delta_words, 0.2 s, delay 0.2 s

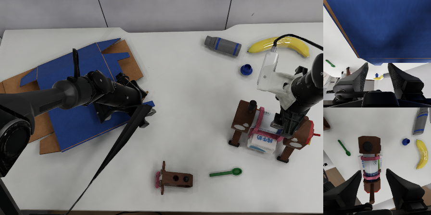R 240 684 279, -13 99 8, 35 -3 94, 64. L -84 784 350, 46 86 20, -43 2 90, 53. Camera 851, -5 92 40, 100 5 0

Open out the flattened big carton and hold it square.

R right 3 up 18 near 10 tipnear 2 ccw 1 open 1 L right 7 down 7 away 1 tipaway 1 cw 1 close 8
